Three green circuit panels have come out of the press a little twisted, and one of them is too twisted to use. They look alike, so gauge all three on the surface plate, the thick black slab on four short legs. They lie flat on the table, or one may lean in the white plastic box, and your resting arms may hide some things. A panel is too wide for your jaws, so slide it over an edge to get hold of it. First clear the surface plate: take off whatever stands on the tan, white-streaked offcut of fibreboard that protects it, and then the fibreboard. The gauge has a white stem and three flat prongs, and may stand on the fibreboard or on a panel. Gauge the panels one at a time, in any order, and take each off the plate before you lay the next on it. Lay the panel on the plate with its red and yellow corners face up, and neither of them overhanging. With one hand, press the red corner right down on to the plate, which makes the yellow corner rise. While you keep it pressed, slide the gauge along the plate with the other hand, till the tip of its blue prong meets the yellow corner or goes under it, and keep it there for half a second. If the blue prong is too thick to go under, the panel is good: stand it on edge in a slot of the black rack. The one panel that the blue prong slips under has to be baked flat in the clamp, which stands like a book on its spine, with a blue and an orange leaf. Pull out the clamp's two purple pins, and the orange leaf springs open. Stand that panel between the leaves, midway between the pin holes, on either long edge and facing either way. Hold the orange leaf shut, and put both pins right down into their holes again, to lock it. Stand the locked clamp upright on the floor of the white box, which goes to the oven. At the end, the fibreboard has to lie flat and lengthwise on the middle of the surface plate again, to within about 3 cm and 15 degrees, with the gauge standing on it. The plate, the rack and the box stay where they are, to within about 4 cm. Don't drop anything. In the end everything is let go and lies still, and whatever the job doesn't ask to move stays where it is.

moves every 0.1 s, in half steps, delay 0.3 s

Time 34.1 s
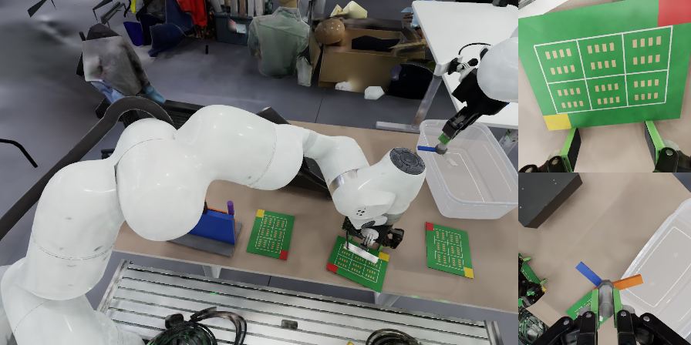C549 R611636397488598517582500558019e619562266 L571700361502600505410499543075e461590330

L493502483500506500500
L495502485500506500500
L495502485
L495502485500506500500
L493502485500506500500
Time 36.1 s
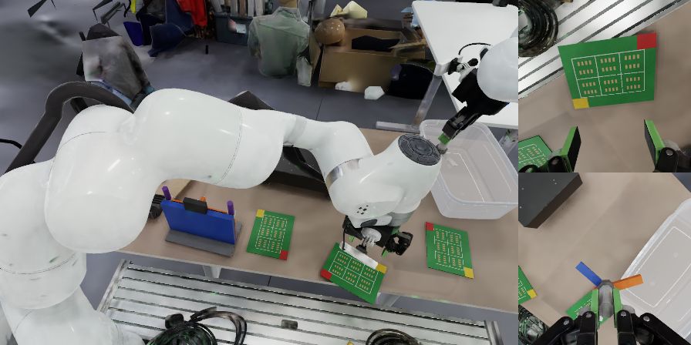C549 R611636397488598517582500558019e619562266 L564679348503600505414500552075e450577320

hold
hold
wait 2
R460516506 L501502484503478485465
R421530513 L500504467509454472465
R396540520 L492508457514448465468
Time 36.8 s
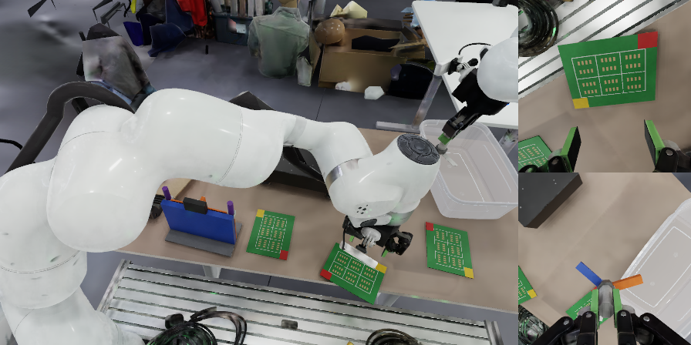C549 R611636397488598517582500558019e619562267 L564679348503600505414500552075e449576319

R405538522 L492506461514448465477
R412534521 L500506467512448465486
R408534520 L499508472512452469495
R445522513 L498504480508470480500
R487504507 L499500484508472480500
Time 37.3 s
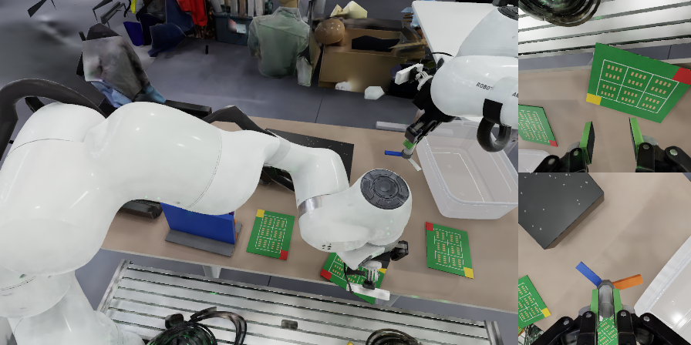C549 R591644400488598517582500558019e615562271 L565680339524596517403522514042e442571311

R512492500 L500500490505476483500
R504496497 L498502478508472480500
R496504499 L499502482505474485500
L499500484510472480500
L499500486507476482500
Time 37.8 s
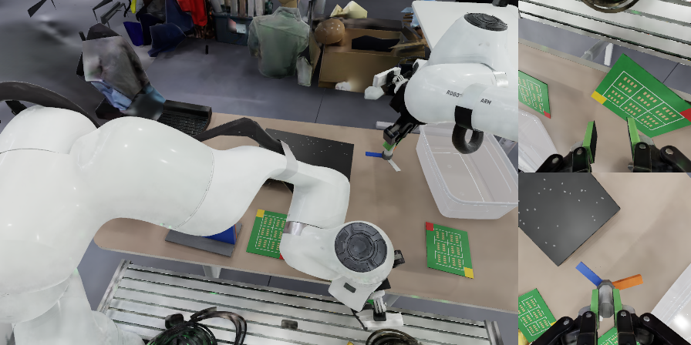C549 R582647402488598517582499558019e612563275 L564681334535588532409540487039e440569306

L498502478508470478500
L499500486505474485500
L500500478510466478500
L501502471510452469500
L503502461515446462500
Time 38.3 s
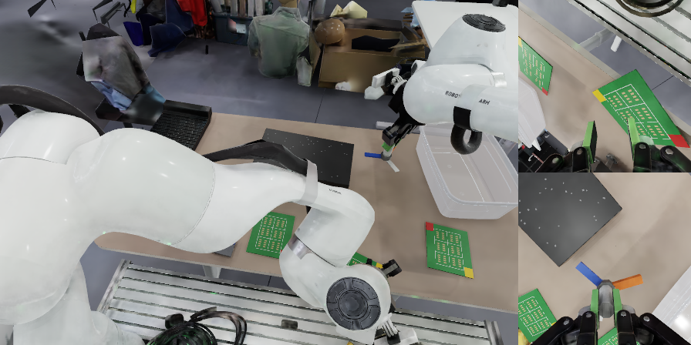C549 R581648402488598517582500558019e612563275 L564681329539580546423555468039e441569303

L504504456514448465500
L502502469512448465500
L500504469512448465500
L504502477508470480500
L504500491503492495500
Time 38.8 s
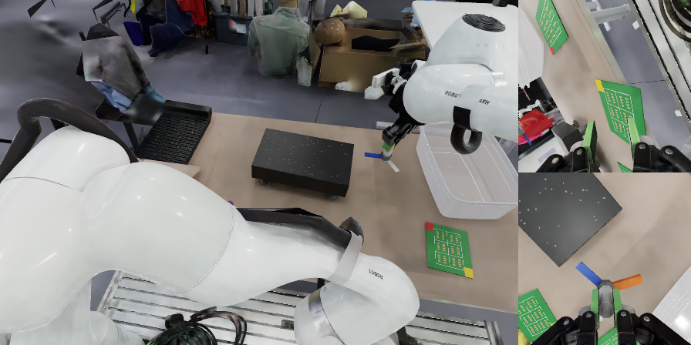C549 R581648402488598517582500558019e612563275 L563682320533564569461576448039e446571299

L502496512
L501496506
L499500494
hold
L501500506
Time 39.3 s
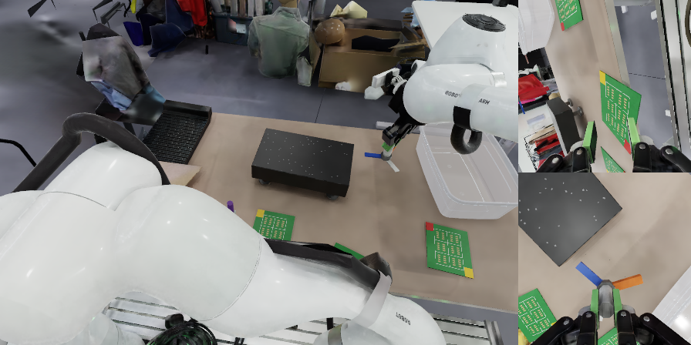C549 R582648402488598517582500558019e612563275 L563682318527558577481582446039e453574297

hold
hold
hold
L508530509
L514562518
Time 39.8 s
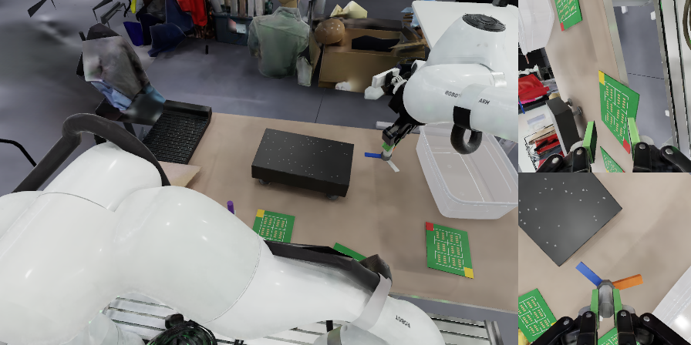C549 R582648402488598517582500558019e612563275 L563683317527558577481582446039e454575297

L519578527
L520564529
L517532527
L511522524
L511522524
L511522526
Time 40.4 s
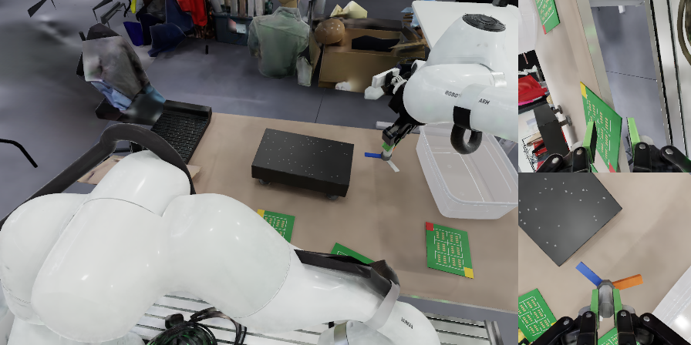C549 R582648402488598517582500558019e612563275 L566696322527558577480582446039e462580299

L509514517
L505504505
L502498498500502500460
L500500498500500500460
L498500502500500500464
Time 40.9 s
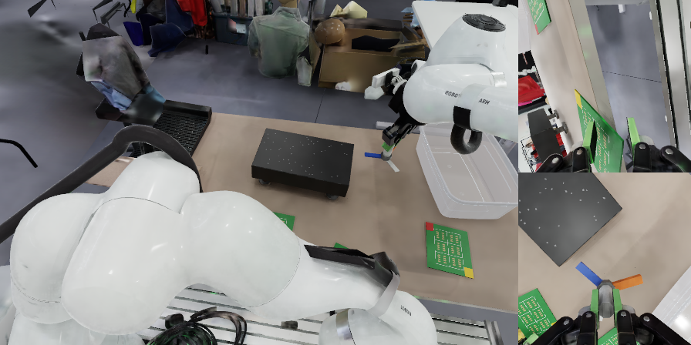C549 R582648402488598517582500558019e612563275 L568700328527558577480582446039e465583301

L498500500500500500473
L498506498498500500478
L496512499498500500479
L496512499498500500480
L496512499498500500480
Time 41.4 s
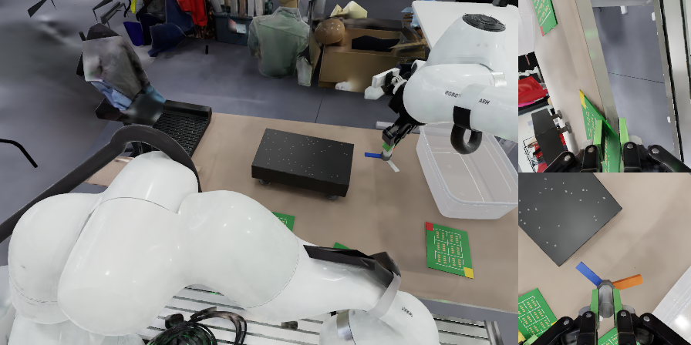C549 R582648402488598517582500558019e612563275 L568699328528557577480582447020e464582301

L496512499
L496512499
L496512499
L496512499
L498472502
L499432506
L498402509496498501481
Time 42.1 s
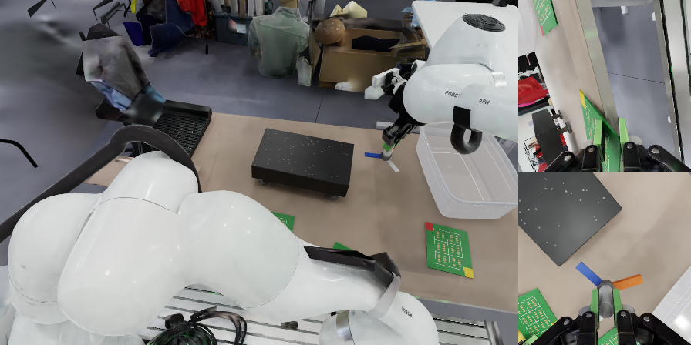C549 R582648402488598517582500558019e612563275 L568699328528556578480583447020e463582301

L497408507496500503489
L499416504
L502412508
L499444504
L498486500
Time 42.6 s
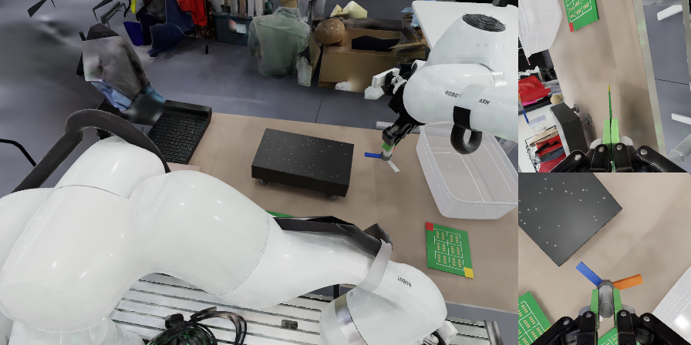C549 R582648402488598517582500558019e612563275 L569679330528558577480582446003e454575300

L500516498
L502506500
L502494502
hold
hold
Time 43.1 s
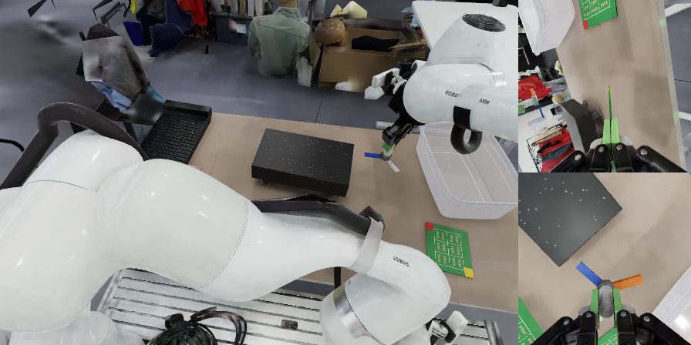C549 R582648402488598517582500558019e612563275 L569671330528558577480581445003e449572299

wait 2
L474468535500506500497
L451436573500510500497
L431414597500514498497
L435422588498514498497
L439438583498514500497
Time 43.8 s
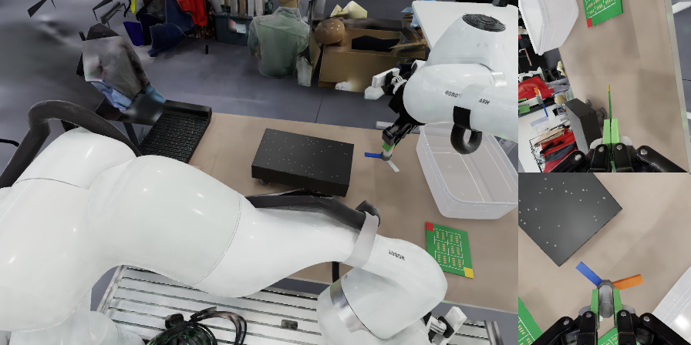C549 R582648402488598517582500558019e612563275 L566666335529557577479582447003e445571299

L438440591498516500497
L429456599500516498497
L427474599500518498497
L428504601498518500497
L431516605498518500497
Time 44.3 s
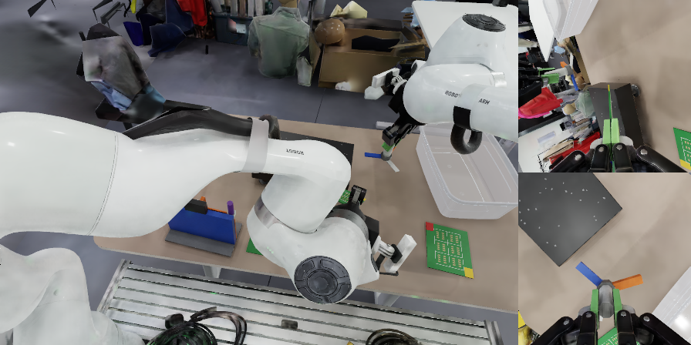C549 R582648402488598517582500558019e612563275 L551648357538558573473582449003e421564297

L431530605500516500497
L434534600500516498497
L465542582500512498497
L495544568500508498497
L526544542500504498516
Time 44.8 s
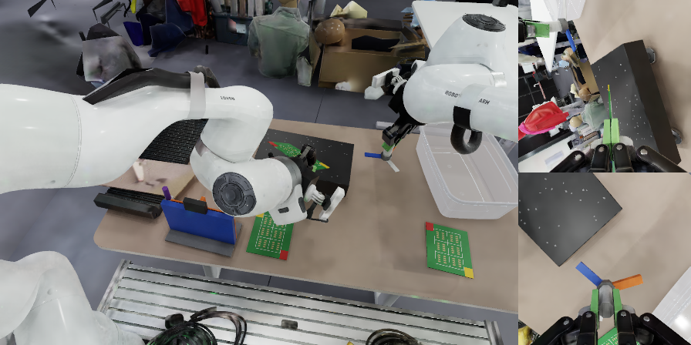C549 R582648402488598517582500558019e612563275 L529649387548558566465582454003e413563299

L530542531500502498516
L510536512500500498514
L498534498500500498505
L492532489500500500512
L494532491500500500513
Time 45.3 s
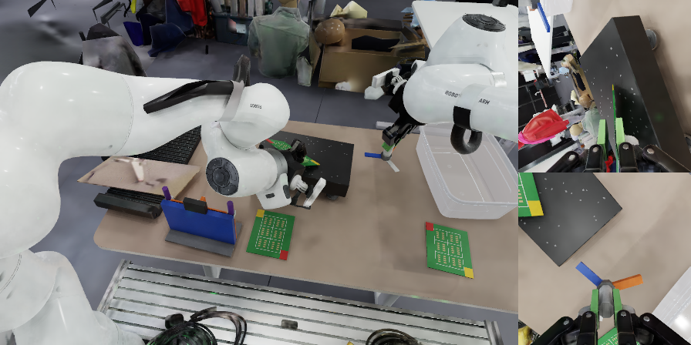C549 R582648402488598517582500558019e612563275 L528661401552558563463582455016e423565310

L497532494500500500510
L499530496
L500528498
L499528496
L499528496
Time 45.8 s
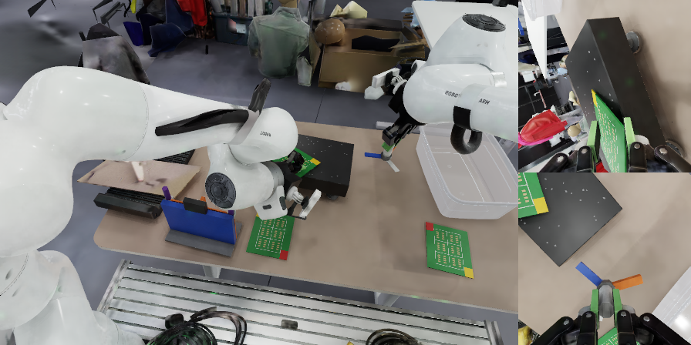C549 R582648402488598517582500558019e612563275 L527669399552558563463582456031e426566311

L499528496
L500518498
L502506500
hold
hold
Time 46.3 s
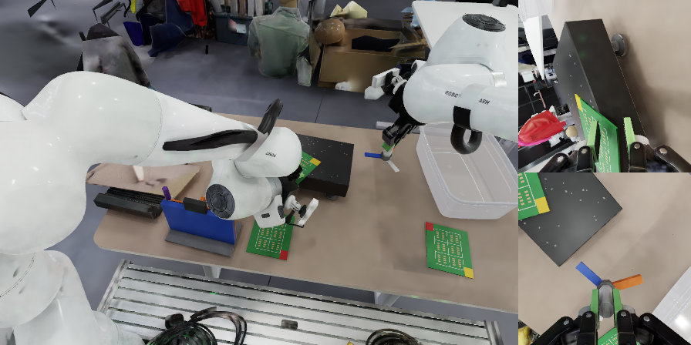C549 R582648402488598517582500558019e612563275 L526676398552558563463582456031e429567312

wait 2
R455518511 L479498476
R408536520 L458494449
R383552527 L453458444
R399554525 L462426459
R454552515 L464432503496484503468
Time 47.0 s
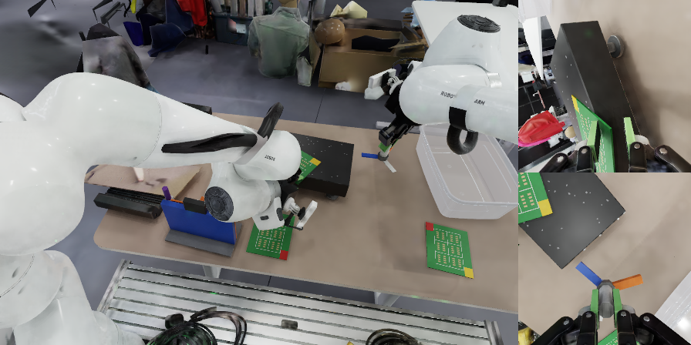C549 R580648403488598517582500558019e612563276 L526677397552558563463581455031e429567312

R487530505 L466466525493478505468
R504536501 L469484541491474508472
R500518500 L479480530491480504481
R498514498 L464480546491470506490
L467492539491474506500
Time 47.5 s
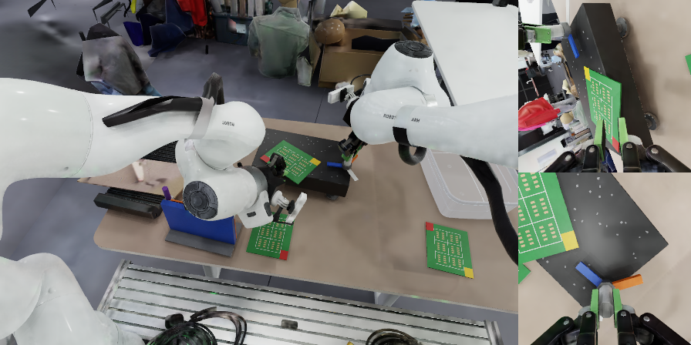C549 R560663407489598517582500558019e604567287 L514664393545560566467580449014e413563301

R500494498 L458496555486464511500
L465514564487466507500
L470532575487470509500
L497554560494488503500
L507558548
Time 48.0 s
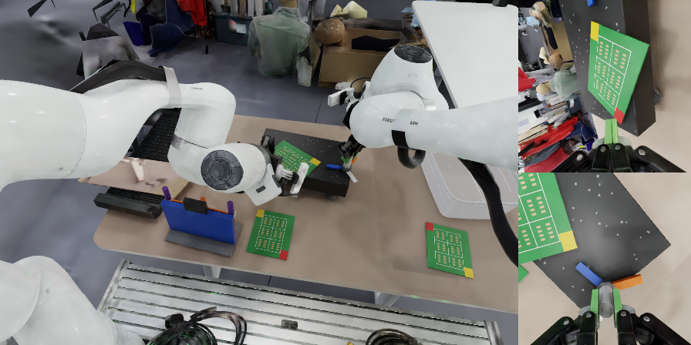C549 R559665407488598517582500558019e604567288 L505660405524568570480574435000e413563300

L506532521
L502508508
L500492500
hold
L498506498
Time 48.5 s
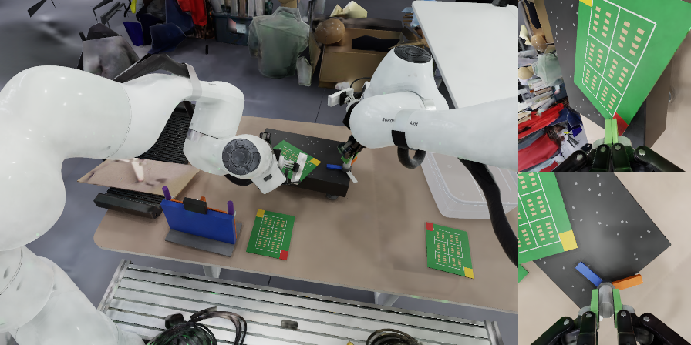C549 R559665407488598517582500558019e604567287 L504671417516571569484570431000e422565311

hold
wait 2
R500502508 L498508500
R497504515 L496514503
R496506521 L496516503
R496506519 L498512502
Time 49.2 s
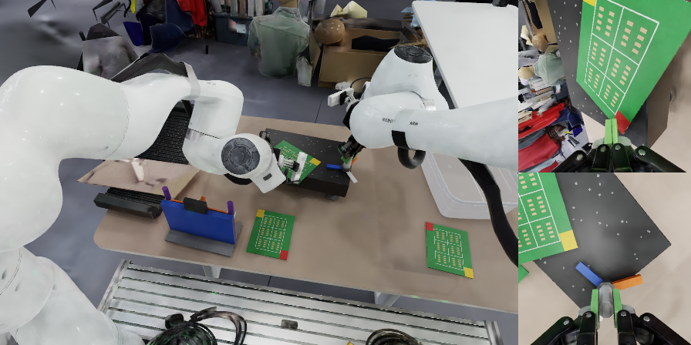C549 R559665407488598517582500558019e603567288 L504670417516571569484571431000e422565310

R499504515 L500506502
R498504511 L500506502
R498506509 L500510502
R499508506 L500516500
R500510502 L498520500
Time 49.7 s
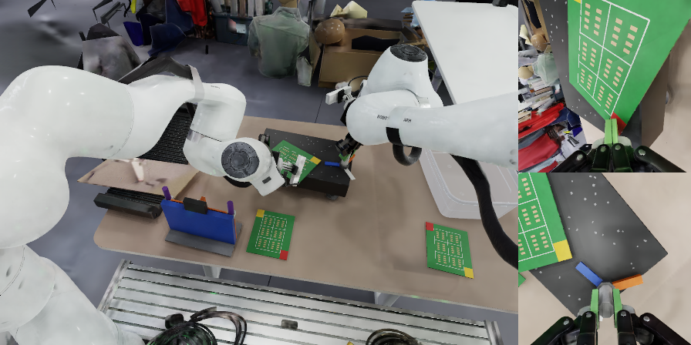C549 R559666411488598517582500558019e602568290 L503673417515571569484571431000e423565311

R500510500 L498520498
R500510500 L498518498
R500510500 L498518498
R500510500 L498518498
R502510500 L498518498
